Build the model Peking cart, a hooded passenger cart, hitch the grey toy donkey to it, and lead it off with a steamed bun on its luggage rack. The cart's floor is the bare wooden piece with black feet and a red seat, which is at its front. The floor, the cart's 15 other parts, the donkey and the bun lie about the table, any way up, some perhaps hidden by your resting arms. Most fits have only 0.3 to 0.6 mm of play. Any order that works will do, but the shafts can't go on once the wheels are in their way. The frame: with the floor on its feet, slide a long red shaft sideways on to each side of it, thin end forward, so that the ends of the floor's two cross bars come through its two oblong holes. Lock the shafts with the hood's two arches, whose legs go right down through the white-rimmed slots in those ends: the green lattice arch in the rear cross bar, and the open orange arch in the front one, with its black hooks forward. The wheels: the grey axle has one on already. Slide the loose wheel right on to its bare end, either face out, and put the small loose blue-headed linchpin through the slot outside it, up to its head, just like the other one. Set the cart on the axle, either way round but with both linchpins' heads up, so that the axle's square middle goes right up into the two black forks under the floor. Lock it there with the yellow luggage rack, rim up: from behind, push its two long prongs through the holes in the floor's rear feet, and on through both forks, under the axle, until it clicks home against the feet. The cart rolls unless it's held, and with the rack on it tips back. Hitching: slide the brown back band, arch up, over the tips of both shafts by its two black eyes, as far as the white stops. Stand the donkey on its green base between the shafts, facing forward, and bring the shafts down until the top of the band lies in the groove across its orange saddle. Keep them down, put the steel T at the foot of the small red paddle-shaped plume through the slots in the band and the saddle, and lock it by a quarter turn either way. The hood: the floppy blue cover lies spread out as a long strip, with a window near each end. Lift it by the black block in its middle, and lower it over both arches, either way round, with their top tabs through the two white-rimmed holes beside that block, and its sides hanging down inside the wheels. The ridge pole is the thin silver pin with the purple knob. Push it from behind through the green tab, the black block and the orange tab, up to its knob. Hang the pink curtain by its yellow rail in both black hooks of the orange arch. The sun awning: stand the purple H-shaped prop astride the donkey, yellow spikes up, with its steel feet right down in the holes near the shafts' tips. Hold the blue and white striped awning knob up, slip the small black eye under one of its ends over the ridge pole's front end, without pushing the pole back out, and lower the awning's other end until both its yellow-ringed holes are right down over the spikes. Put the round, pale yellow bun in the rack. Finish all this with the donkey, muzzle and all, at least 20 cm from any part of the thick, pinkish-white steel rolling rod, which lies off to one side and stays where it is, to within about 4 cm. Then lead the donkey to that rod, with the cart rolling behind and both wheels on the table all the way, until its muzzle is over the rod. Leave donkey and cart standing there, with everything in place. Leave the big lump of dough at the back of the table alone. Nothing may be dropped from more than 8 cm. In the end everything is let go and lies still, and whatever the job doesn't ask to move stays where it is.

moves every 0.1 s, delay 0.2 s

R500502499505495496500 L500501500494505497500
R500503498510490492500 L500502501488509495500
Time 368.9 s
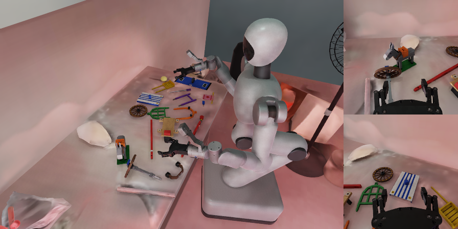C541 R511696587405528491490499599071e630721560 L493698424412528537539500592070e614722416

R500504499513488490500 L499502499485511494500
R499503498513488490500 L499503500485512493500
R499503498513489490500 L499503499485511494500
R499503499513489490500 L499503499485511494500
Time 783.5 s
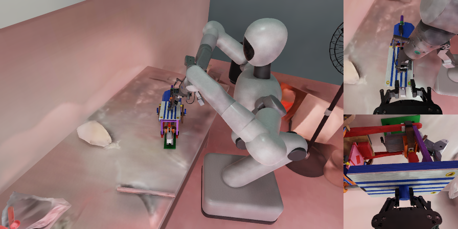C541 R502691488449586493495489401020e567614564 L515654468483575563598519503024e579630374

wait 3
R499500500
R499500501
R499500502e504492497
R500500504e505491497
R500499505
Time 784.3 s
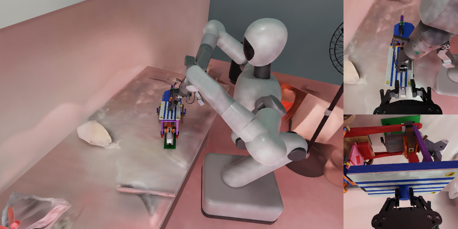C541 R501691488450586493495489401020e568612563 L515654468483575563598519503024e579630374

R500500506
R500500508
R500499509
R500499508
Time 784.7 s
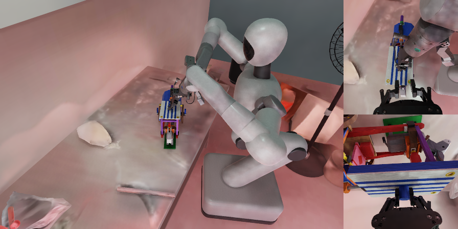C541 R502691490449586493495490401020e569610564 L515654468483575563598519503024e579630374

R500499508e505495503
R500500508e505494502
R500500507
R500502503503501499490
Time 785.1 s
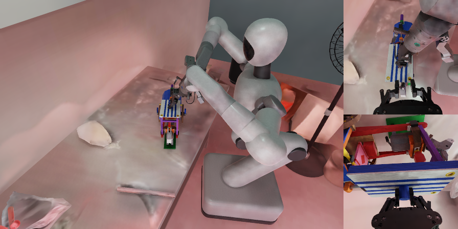C541 R502691493449586493496490401020e570609565 L515654468483575563598519503024e579630374

R500504500505501499490
R500505499507500500490
R500506500507500500490
R500504500504500500490
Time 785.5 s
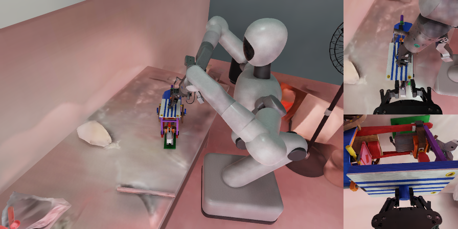C541 R502692494450586499495496400020e570608563 L515654468483575563598519503024e579630374

Re501496494
Re502497497
hold
hold
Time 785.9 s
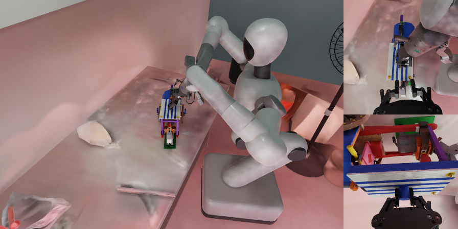C541 R502693494449586502495499400020e570607559 L515654468483575563598519503024e579630374

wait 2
R500500501501500499514
R500500501501500499509
R499500500500500500508
hold
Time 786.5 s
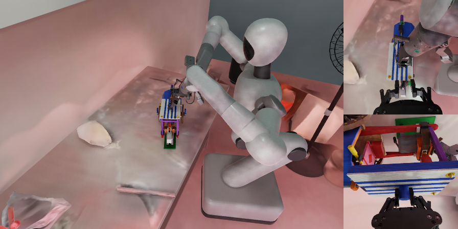C541 R502693494450587503495500400028e570607559 L515654468483575563598519503024e579630374

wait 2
R501499500
R502497500
R504493499
R505490498
R506488498
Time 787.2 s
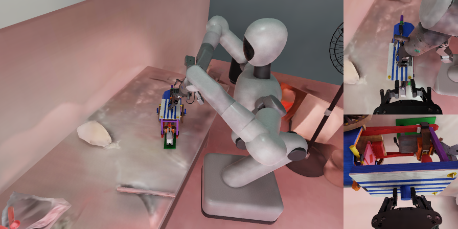C541 R502692494450587503494500400028e571606559 L515654468483575563598519503024e579630374

R508486499e511487499
R509483499e513484498
R508481500
R505489500
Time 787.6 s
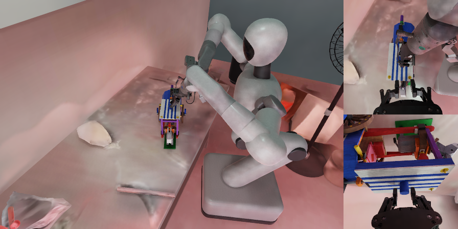C541 R505687494450587502494499400028e573603559 L515654468483575563598519503024e579630374

R502495499
R501499499
R501499499
hold
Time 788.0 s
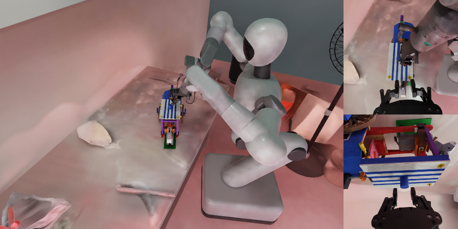C541 R507684494450586502495500400028e576601561 L515654468483575563598519503024e579630374

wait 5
R502498514 L496515497497500499516
R503496529 L493529493493500497516
R503495536 L492537491492501495511
R503496535 L492536492492501495500
R503497536 L492537492492500496500
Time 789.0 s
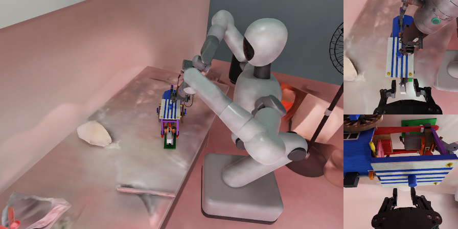C541 R508683502450586502495500400028e579601567 L513662466486580558599517501039e577630375

R504497536 L493536492492501496500
R504496536 L492536491492501496500
R504496535 L492537491492501495500
R503496535 L493537492492501495500
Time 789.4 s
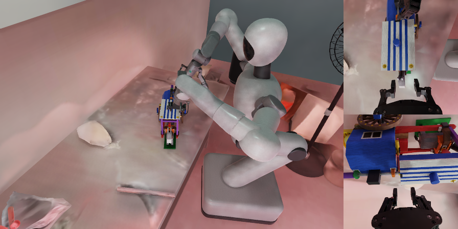C541 R510681517450586502495500400028e586602579 L509676463490587548599512499040e573630378

R504497535 L493537492492500496500
R504497536 L493536491492500496500
R504497532 L493533492492501496500
R502498521 L496522495495501497500
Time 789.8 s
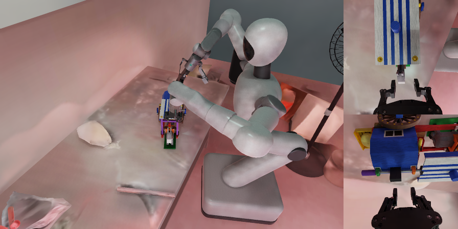C541 R511680531450586502495500400028e593604588 L506691459495592538600507497040e568630382

R500499508 L498518496496500498500
L497518495496500498500e494494508
L497518496496500498500e494492510
L496513495496500499500
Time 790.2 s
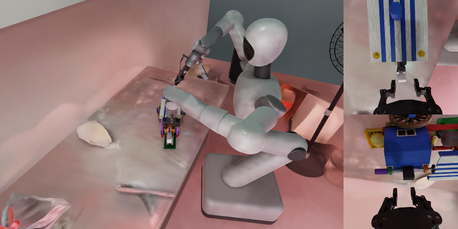C541 R512679536450586502495500400028e597607593 L504699458499595532600503496040e565630385

L497510496
L498509497498500499500
L499509498
L499508498498500499500
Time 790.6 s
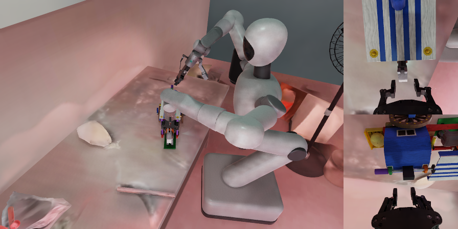C541 R512679536450586502495500400028e597606593 L503703456500596528600502496040e563628387

L498508498e497494507
L499508498498500499500e497493507
L498505497
L499502499
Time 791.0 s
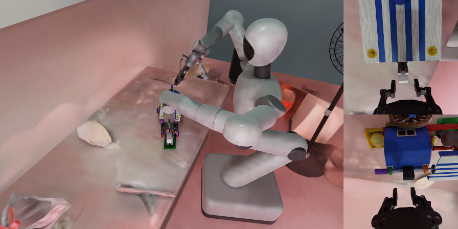C541 R512679536450586502495500400028e597606593 L503706456501596526600500496040e562627389

hold
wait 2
R497503515
R494505529
R494506531
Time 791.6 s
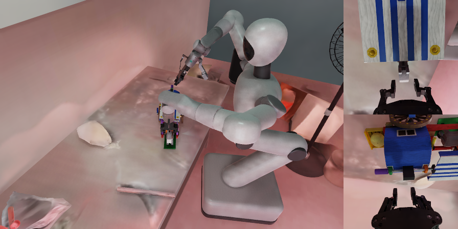C541 R511679538450586502496500400028e598608594 L502707456501597526600500496040e562627390

R495507531
R494508534e509526521
R494507531e507526519
R495514526
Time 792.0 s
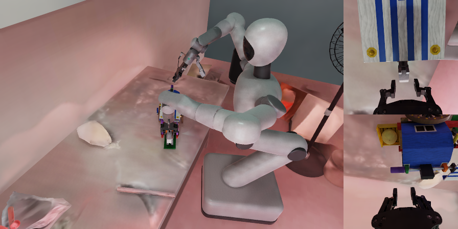C541 R508681551449586503495501400028e602614600 L502707456501597526600500496040e562627390

R495519523
R497522521
R499513512
R501513505e500514506
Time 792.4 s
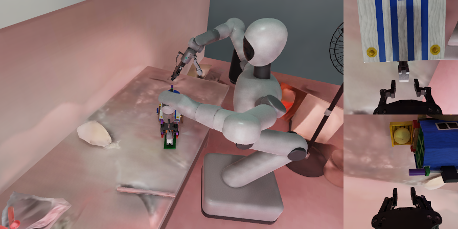C541 R506687561449586503495500400028e604621605 L502707456501597526600500496040e562627390

R500515502e499514505
R502518500
R501514499
R501511500
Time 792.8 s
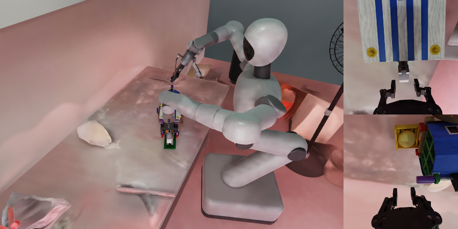C541 R506692563449586503495500400028e604625607 L502707456501597526600500496040e562627390

R501510500
R501509500
R501509500
R501508500
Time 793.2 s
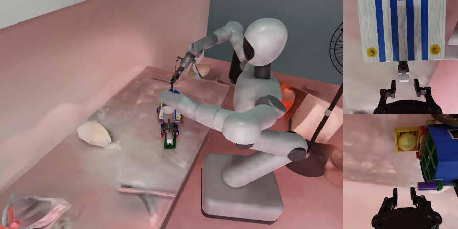C541 R506696563449586503495500400028e603627607 L502707456501597526600500496040e562627390

R502508500
R502505500
R501503500
hold
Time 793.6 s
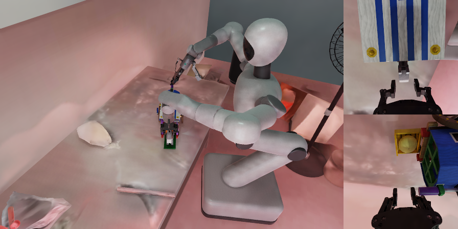C541 R506698563450586503495500400028e603627607 L502707456501597526600500496040e562627390

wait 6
R500500497
R500500494
R500500493
R500500494
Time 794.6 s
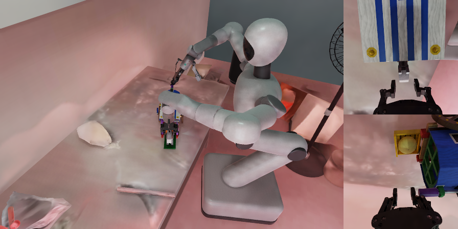C541 R506699562450586503494500400028e603627607 L502707456501597526600500496040e562627390

R501500495
R501500495
R501499495
R500499495
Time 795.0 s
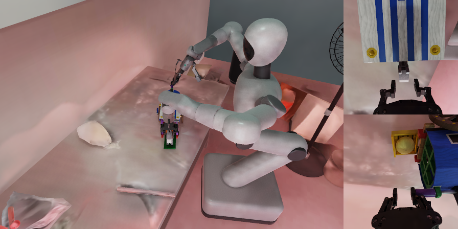C541 R506699561450586503494500400028e602627607 L502707456501597526600500496040e562627390

R500499496
R500500498
R501500502
R501499504
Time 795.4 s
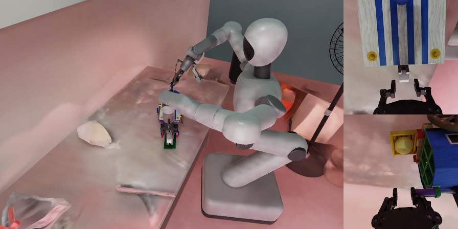C541 R506699560450586503494500400028e601626606 L502707456501597526600500496040e562627390

R501499505
R500499506
R500500505e504506504
R500500503e502506503
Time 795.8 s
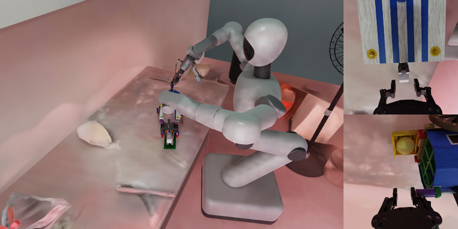C541 R506699561450586502495500400028e602627607 L502707456501597526600500496040e562627390

hold
hold
hold
hold
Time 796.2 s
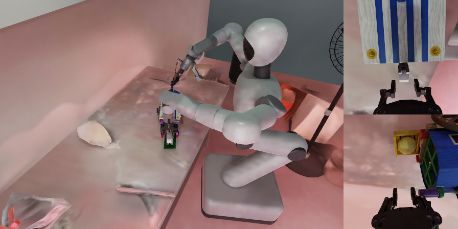C541 R506699562450586502495500400028e604629608 L502707456501597526600500496040e562627390

R508489503500492499500
R515480507500486499500
R513479506499485500500
R510485501499484500500
R509488500499484500500
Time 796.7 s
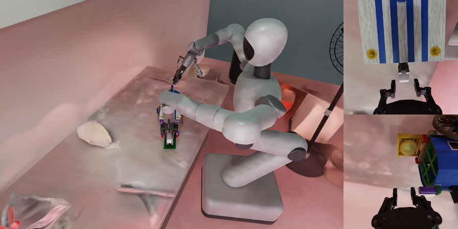C541 R511694564452587494511500401028e609631610 L502707456501597526600500496040e562627390

R509488500499484501500
R509490500499484501500
R510491500499484500500
R510491500499484501500
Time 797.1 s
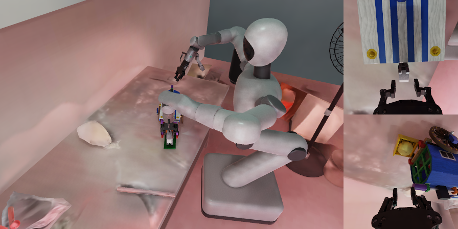C541 R514689564454587482535500407028e614635613 L502707456501597526600500496040e562627390

R509490500499484501500
R506494500499491500500
R501497500
hold
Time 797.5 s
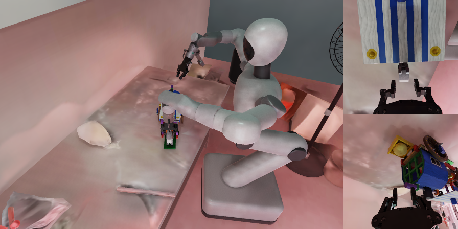C541 R518686564458587473553499415028e617637613 L502707456501597526600500496040e562627390

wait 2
L500509502
L501517504
L502514504
L502512504
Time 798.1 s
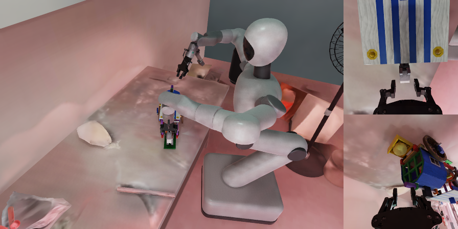C541 R518686564458586473553499415028e618637613 L502710456500597525600501496040e561628390

L501511504
L502511504
L502509504
L502506503
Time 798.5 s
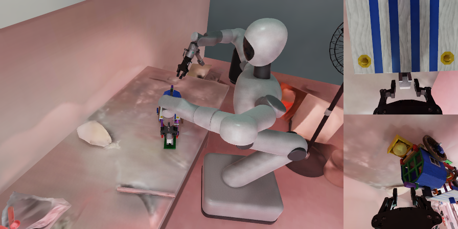C541 R518686563458586473553499415028e618637613 L502714457500597525600501496040e560630390

L501505503
L501505503
L501504503
L501504503
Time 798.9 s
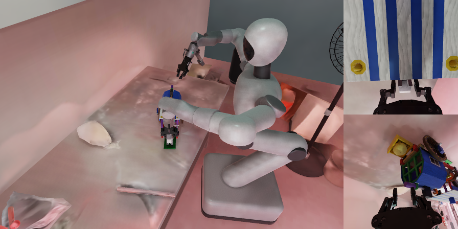C541 R518686563458586473553499415028e618637613 L502717458501597525600500496040e559631391

L500505503
L501503503
L500501502
hold
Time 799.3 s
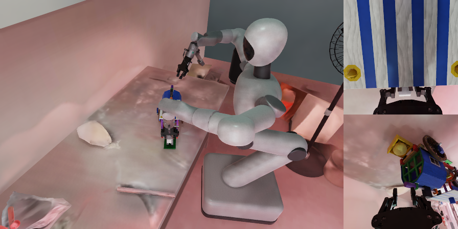C541 R518686563458586473553499415028e618637613 L503719458501597525600500496040e558632391

L500499501500500500461
L500499501500500500461
L500499501500500500473
L500499501501500500476
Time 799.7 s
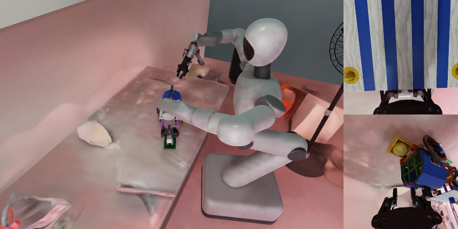C541 R518686563458586473553499415028e618637613 L503719459501597525600500496025e558632391

L500499501501500500476
L500499501500500500476e500496502
Le500496502
hold
hold
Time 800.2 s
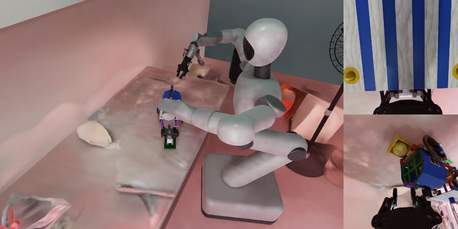C541 R518686563458586473553499415028e618637613 L503719459501597525600500496025e558631392

hold
L499499494
L499498489
L499498483
L498498482
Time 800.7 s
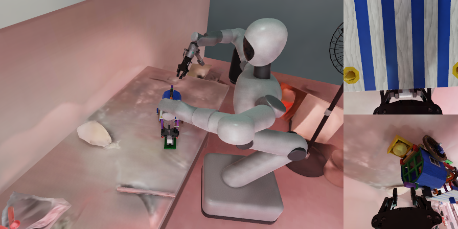C541 R518686563458586473553499415028e618637613 L503719457501597525600500495025e559631391

L498498480
L498498479
L497498476
L497498475
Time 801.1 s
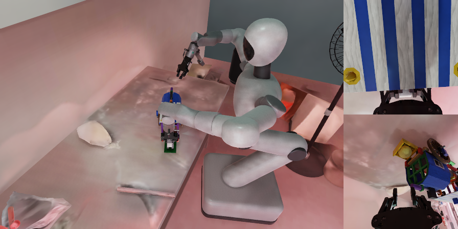C541 R518686563458586473553499415028e618637613 L503719449501597525600500495025e562631387

L497498474
L497498473
L497498472
L497498471e511508488
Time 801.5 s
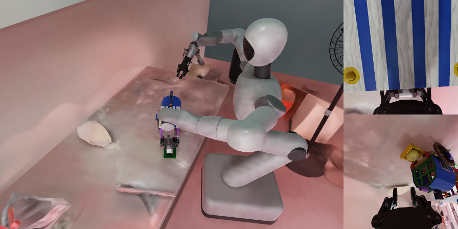C541 R518686563458586473553499415028e618637613 L502719439502597525600500495025e565632383

L497498471e510509488
L497498472
L498498473
L498499471
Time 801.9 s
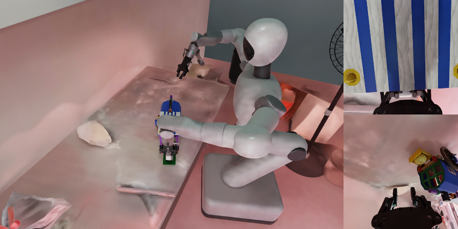C541 R518686563458586473553499415028e618637613 L501719427501597525600500495025e569634379

L497498471
L497498471
L497498472
L497498472
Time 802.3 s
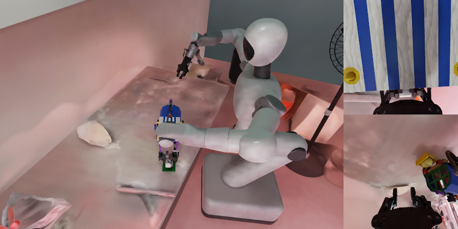C541 R518686563458586473553499415028e618637613 L501719416502597525600500495025e572635377

L498498474
L498499475
L498499476
L498499477
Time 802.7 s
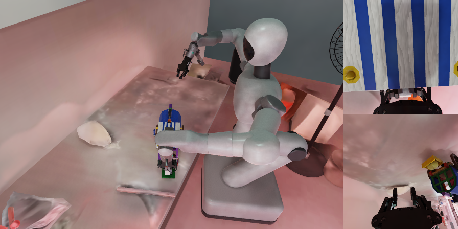C541 R518686563458586473553499415028e618637613 L500719406501597525600500495025e574637375

L499499486
L499499489
L500499488
L500500488
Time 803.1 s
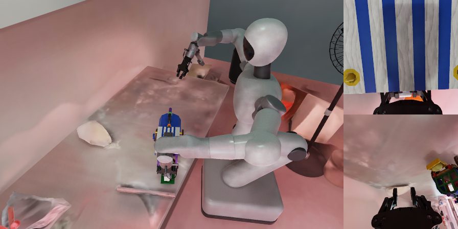C541 R518686563458586473553499415028e618637613 L500719399501597525600500495025e575637374

L499500490
L499500492
L499499492
L500499493
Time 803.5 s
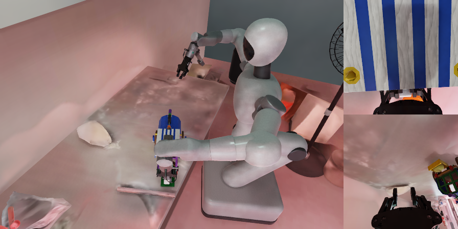C541 R518686563458586473553499415028e618637613 L499719395501597525600500496025e575638374

L500499496
hold
L500499501
L500500503
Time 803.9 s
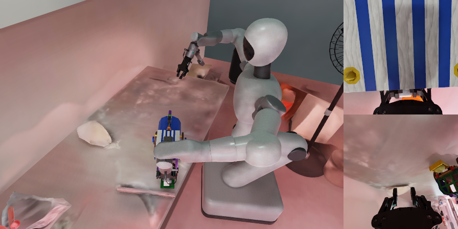C541 R518686563458586473553499415028e618637613 L499719393501597525600500496025e575638374

L500500504
L499499504
L499499503
L499499502
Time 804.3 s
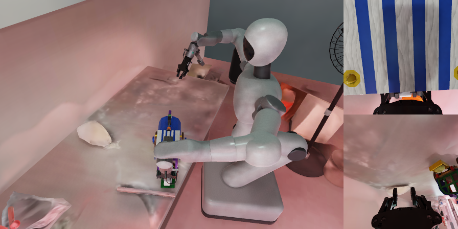C541 R518686563458586473553499415028e618637613 L500719394501597525600500496025e575638374

L499498502
L499498502
L499498502
L499498502
L499498502
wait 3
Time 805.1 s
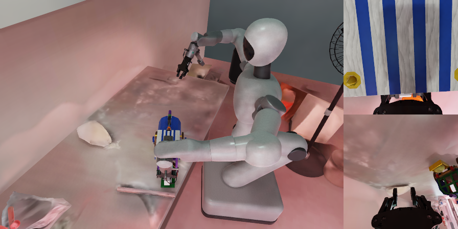C541 R518686563458586473553499415028e618637613 L500719395501597525600500496025e575638374

L499500500501500500514
L499500500501500500509
L500501499500500500508
L502503498
